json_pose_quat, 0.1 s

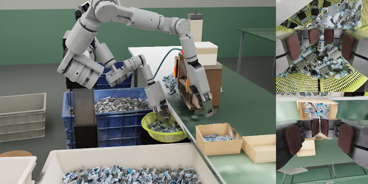R 595 -517 177, 34 8 -94, -1 100 8, 17. L 510 -83 -87, 33 -23 -91, -58 -81 -1, 17. Camera 84 -1769 769, 13 93 -34, 99 -14 0
{"right": {"position": [0.595, -0.517, 0.177], "rotation": [0.174, 0.003, 0.984, 0.042], "gripper": 0.017}, "left": {"position": [0.510, -0.083, -0.087], "rotation": [0.058, 0.931, -0.302, 0.198], "gripper": 0.017}}

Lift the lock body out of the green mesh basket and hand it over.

{"right": {"position": [0.595, -0.516, 0.177]}, "left": {"position": [0.514, -0.087, -0.089], "rotation": [0.063, 0.925, -0.301, 0.223]}}
